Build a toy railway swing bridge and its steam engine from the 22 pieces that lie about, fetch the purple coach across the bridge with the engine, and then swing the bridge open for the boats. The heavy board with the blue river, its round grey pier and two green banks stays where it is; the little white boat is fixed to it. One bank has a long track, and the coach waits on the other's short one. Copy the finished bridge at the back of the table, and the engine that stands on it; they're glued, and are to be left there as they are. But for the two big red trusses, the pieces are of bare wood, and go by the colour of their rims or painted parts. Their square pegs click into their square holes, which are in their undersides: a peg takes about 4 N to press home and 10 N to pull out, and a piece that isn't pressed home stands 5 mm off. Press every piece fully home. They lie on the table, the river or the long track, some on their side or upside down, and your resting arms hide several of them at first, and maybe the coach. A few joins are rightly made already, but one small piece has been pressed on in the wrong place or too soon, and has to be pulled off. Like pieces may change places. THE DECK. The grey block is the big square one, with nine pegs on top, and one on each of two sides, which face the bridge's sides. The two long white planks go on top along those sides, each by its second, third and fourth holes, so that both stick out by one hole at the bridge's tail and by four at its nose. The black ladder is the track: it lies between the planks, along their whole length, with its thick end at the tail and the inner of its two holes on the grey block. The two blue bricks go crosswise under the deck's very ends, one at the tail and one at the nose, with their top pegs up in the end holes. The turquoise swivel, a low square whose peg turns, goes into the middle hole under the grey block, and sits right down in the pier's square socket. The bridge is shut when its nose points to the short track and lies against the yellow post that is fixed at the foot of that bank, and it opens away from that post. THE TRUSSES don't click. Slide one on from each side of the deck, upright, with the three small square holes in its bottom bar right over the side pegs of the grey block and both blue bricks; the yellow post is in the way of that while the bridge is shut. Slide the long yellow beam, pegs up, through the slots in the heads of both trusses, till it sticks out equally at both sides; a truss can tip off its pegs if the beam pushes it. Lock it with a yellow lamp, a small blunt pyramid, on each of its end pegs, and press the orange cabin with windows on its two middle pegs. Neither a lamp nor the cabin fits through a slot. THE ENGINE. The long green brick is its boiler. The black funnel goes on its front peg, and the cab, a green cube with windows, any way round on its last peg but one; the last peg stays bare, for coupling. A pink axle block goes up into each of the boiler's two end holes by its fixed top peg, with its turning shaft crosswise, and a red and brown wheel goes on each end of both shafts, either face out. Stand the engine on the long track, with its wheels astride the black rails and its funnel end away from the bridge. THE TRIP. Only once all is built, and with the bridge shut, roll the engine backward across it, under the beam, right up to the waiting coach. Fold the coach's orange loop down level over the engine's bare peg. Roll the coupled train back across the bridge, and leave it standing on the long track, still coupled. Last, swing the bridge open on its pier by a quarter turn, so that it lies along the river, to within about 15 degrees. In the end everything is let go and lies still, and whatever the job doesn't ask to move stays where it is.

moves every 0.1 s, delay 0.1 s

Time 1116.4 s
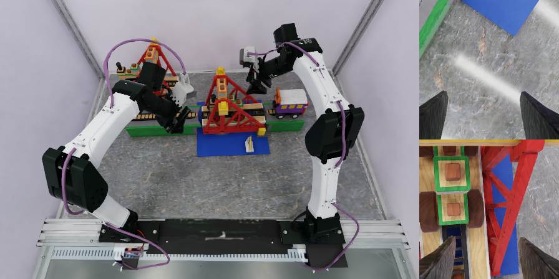C561 R531661395424563514505484599049 L472668360549583526558490419055

R481522476482493500500 L471495495504475504500
R490510476487495501500 L470496494505473504500
R496500481492497502500 L466497490505470503500
R496498485494497503500 L464496489506468503500
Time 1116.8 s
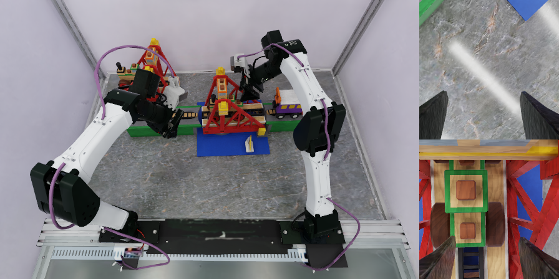C561 R526668393425566503500496600049 L465669356538586534575493434055

R496499486494497503500 L472493496507476502500
R496499486494497503500 L474494498507477502500
R496498488495498503500 L476496499507479501500
R495498491497498503500 L475499497506478501500
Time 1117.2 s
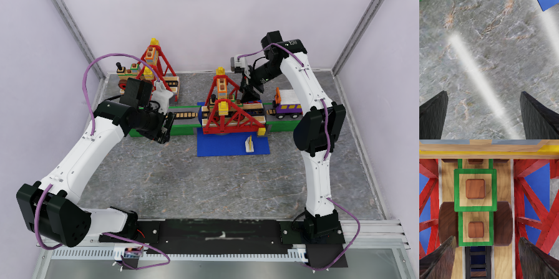C561 R526668391425566500499499600049 L458668352528586543587496451055

R496498495498499502500 L480496499506483501500
R497499496 L482494502507485501500
R498500497 L484495503506487501500
L483498501506487501500
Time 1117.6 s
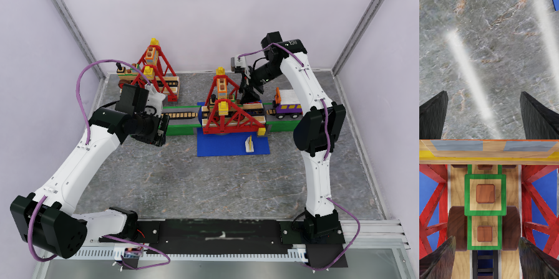C561 R526668390424564498498501600049 L455668349522585548593497463055

L483497500506487501500
L483496500506487501500
L484495501507487501500
L485496502506489501500
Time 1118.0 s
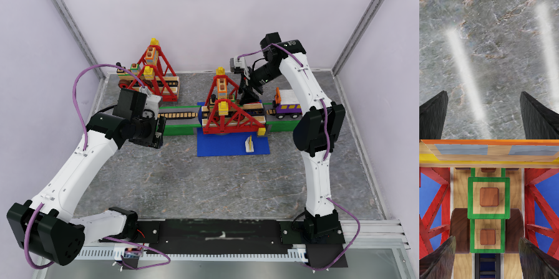C561 R525668389424564497498502600049 L452669347517585550596498472055

R501498502 L487497503505491501500
R501498502 L490496505505494501500
R501497502 L491497505505495501500
R501498502 L491497505505496501500
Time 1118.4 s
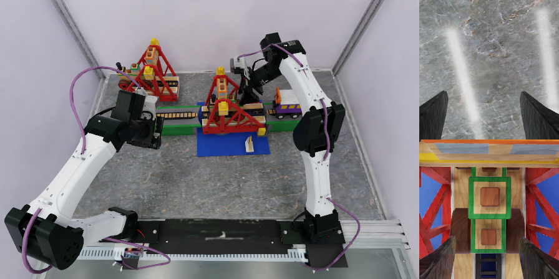C561 R525669389424564497498502600049 L451669347515584552597498476055

R501498502 L491497505505496501500
R501498502 L493496505505497501500
R501498502 L496496505504498501500
R501498502 L499498503
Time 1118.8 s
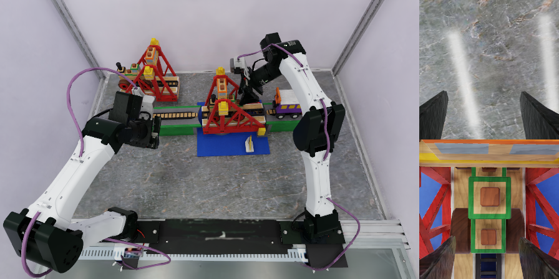C561 R525669389424564497498502600049 L449668347512583555598499479055

R501498501
R500498502
R500498501
R501498501
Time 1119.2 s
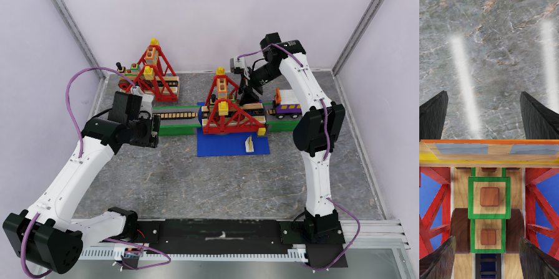C561 R525668389424564497498502600049 L448668348511582557598500480055

R501498501
R501498501
R501498501
R501498501
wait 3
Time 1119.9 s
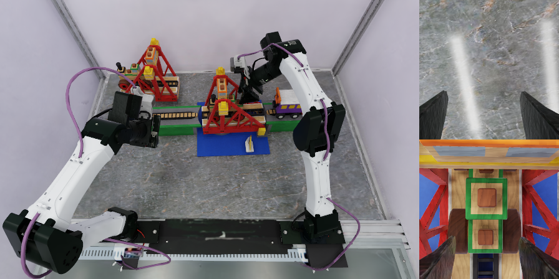C561 R525668390423564498498500600049 L448668348511582557598500480055

hold
R497508499
R494515499500499500500
R492519499
R491516499
R490513500
R490509500
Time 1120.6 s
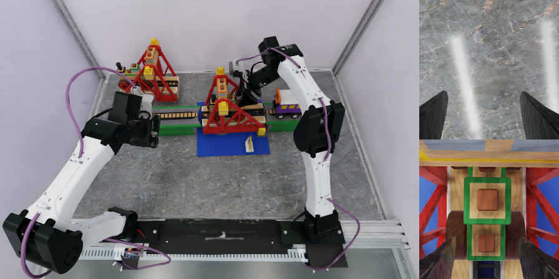C561 R524672390423564497497501600049 L448668348511582557598500480055

R492509499
R492509499
R493510498
R492510498
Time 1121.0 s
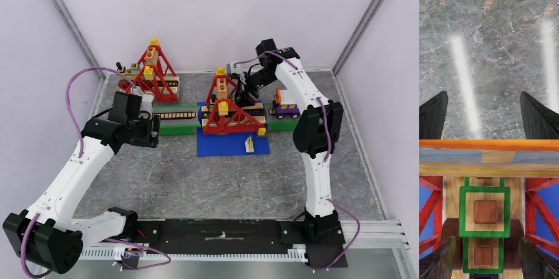C561 R522675390423564498497500600049 L448668348511582557598500480055

R493509497
R495506497
R496504497
R497502498
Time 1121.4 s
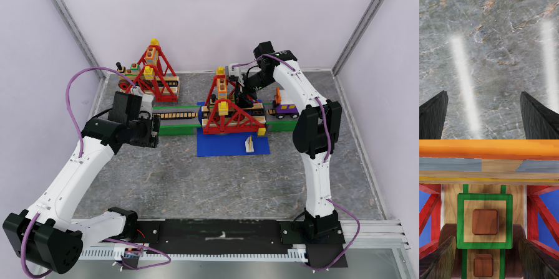C561 R521677390423564498497500600049 L448668348511582557598500480055

R497502497
R498502496
R498502496
R498502497
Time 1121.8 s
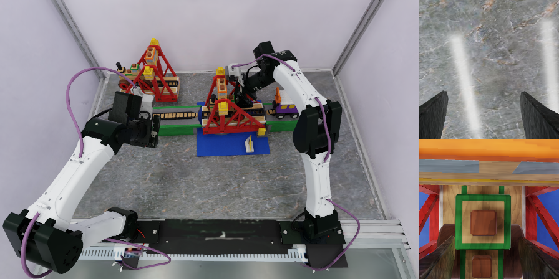C561 R521677390423564498497500600049 L448668348511582556598500480055

R498501498
hold
hold
hold
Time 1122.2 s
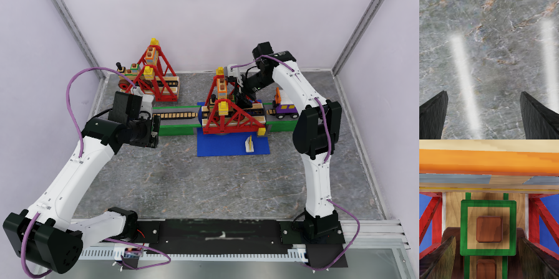C561 R520677389423564498497500600049 L448668348511582556598500480055

R501500500500500500469
R501500500500500500469
R501500500500500500478
R501500500500500500487
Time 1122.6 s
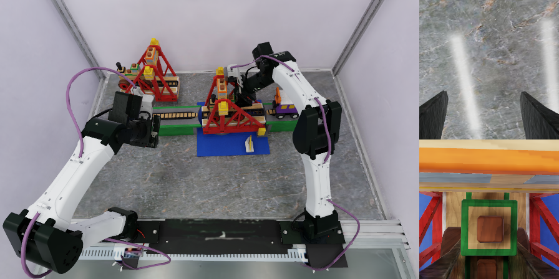C561 R520677389423564498497500600031 L448668348511582556598500480055

R501500500500500500487
R501500500500500500487
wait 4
R506500500
R512500500
R517501500
R521501499500501500490
R525501499
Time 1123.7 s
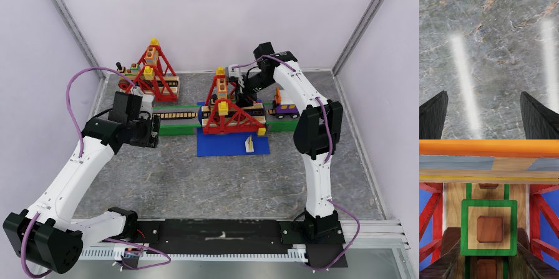C561 R522677389424564498497500600031 L448668348511582556598500480055

R525501499
R520501499
R517501499
R514501499
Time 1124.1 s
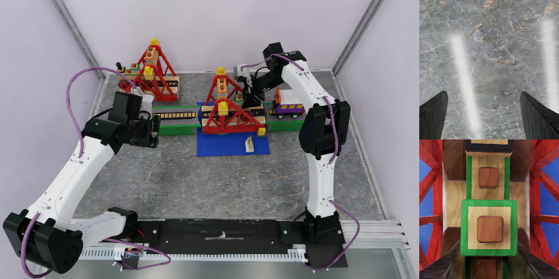C561 R529677389424565499499500600031 L448668348511582556598500480055

R513501499
R513501499
R512501499
R512501499
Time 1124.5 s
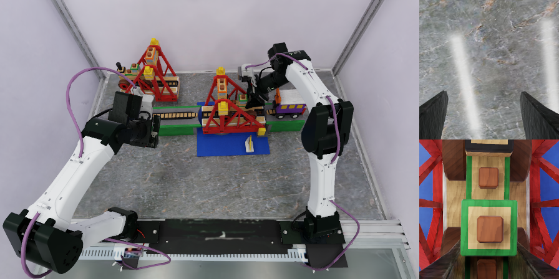C561 R532677389424565499499500600031 L448668348511582556598500480055

R511501499
R508501499
R505501499
R503501499
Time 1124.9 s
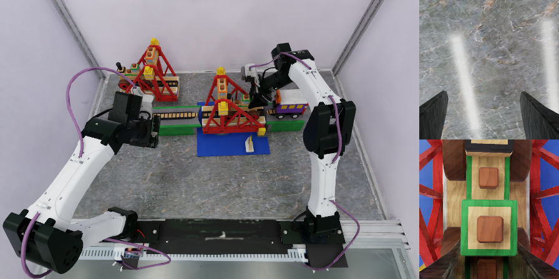C561 R535677389424564499499500600031 L448668348511582556598500480055

R503501499
R502501499
hold
hold
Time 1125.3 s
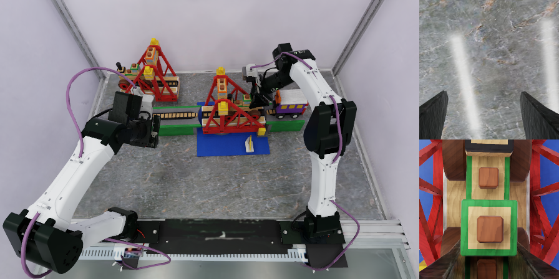C561 R536677389423564499498499600031 L448668348511582556598500480055

hold
hold
hold
hold
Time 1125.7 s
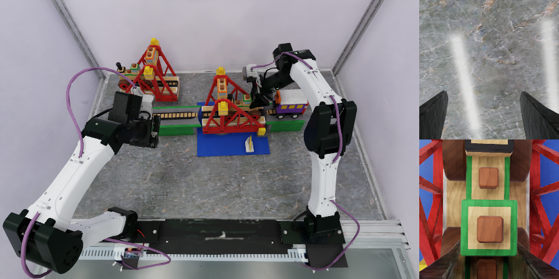C561 R536677389424564499498499600031 L448668348511582556598500480055

hold
hold
hold
hold
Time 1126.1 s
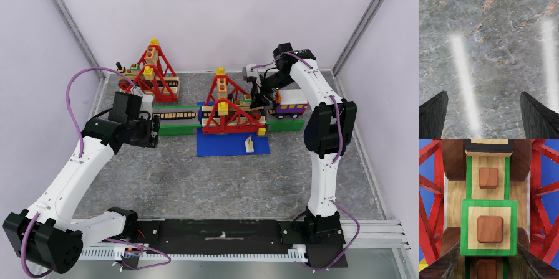C561 R536677389424565499498499600031 L448668348511582556598500480055

hold
R499502500
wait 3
R500501500499500500508
hold
R500500500500500500525
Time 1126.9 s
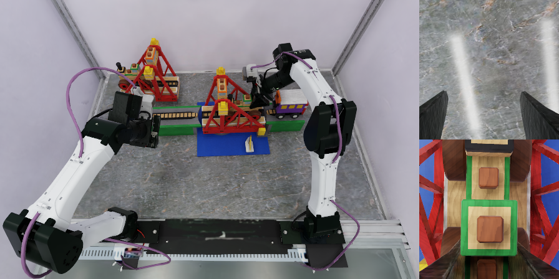C561 R536677389424565499498500600031 L448668348511582556598500480055

R500500499500500500524
R500500499500500500518
hold
hold
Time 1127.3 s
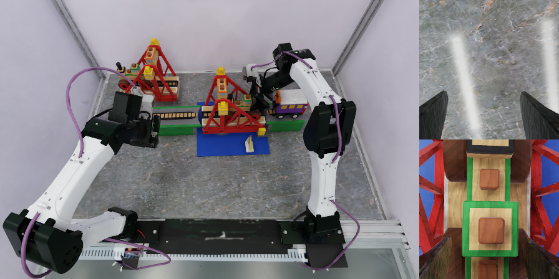C561 R536677389423564498498500600055 L448668348511582556598500480055

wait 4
R508488499
R514476499
R519466491499501498500
R522465483498502496500
R519477468494503494500
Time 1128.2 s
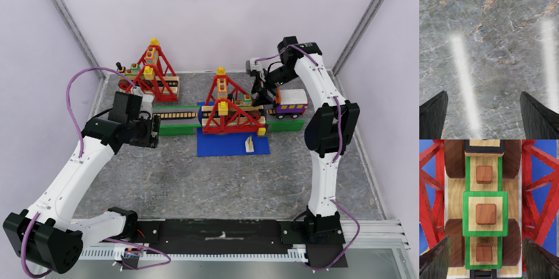C561 R539670389423564500500499600055 L448668348511582556598500480055

R516478461494504492500
R515474458496506490500
R516471460497508489500
R517476462496510488500
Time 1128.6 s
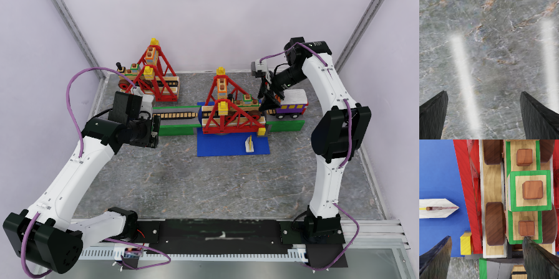C561 R543665379426567498504507600055 L448668348511582556598500480055

R517482463494511487500
R516486463492512486500
R516486462492513486500
R516485461492516485500
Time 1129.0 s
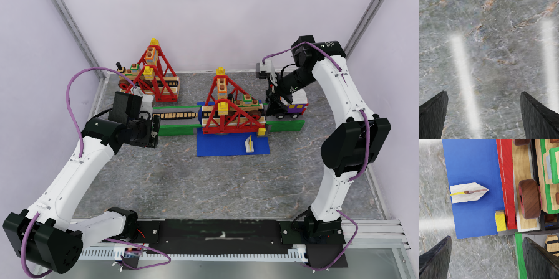C561 R546658369432573502514511598055 L448668348511582556598500480055

R517484461492518484500
R517483464493521484500
R516484467493523483500
R515488472493525483500
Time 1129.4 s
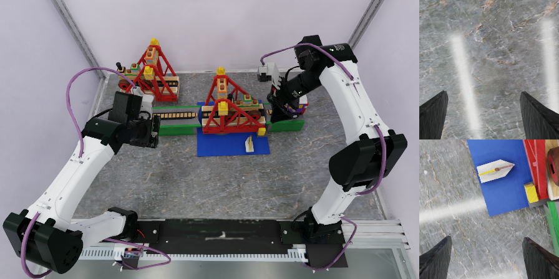C561 R549653358441580507531515594055 L448668348511582556598500480055

R514490478493527483500
R512494486495528484500
R511496492496530485500
R507498500498530486500
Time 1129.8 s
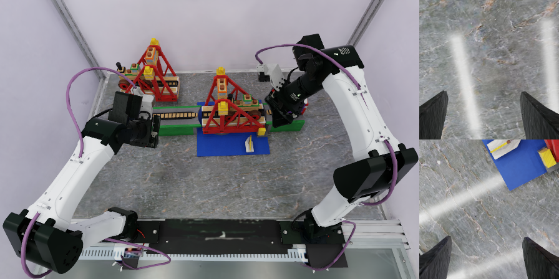C561 R550649352453587513553516583055 L448668348511582556598500480055

R504498507500531487500
R501499517503531489500
R498499526506532490500
R495500536508532491500
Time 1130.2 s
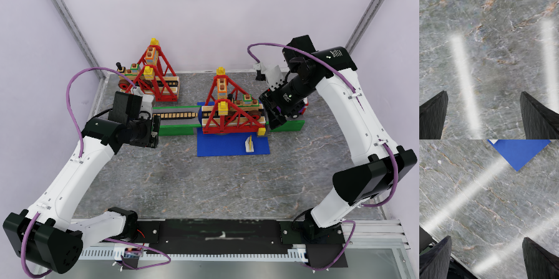C561 R549649351466592518574514566055 L448668348511582556598500480055

R491502544510532492500
R488505549510530493500
R488506550511529494500
R487504551512527495500
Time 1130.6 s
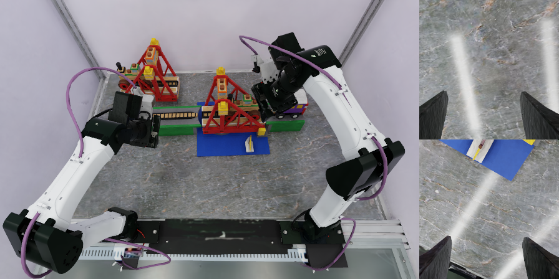C561 R545651358478593528589508545055 L448668348511582556598500480055

R487503551512526496500
R486502551513524497500
R487503551513522497500
R488503548512520497500
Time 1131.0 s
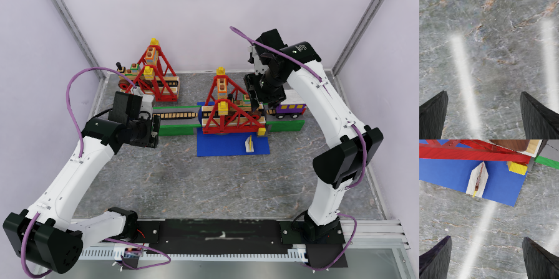C561 R540654370486592536596505526055 L448668348511582556598500480055

R489502545512517497500
R492500539511514497500
R495501532510512497500
R497501528509510497500
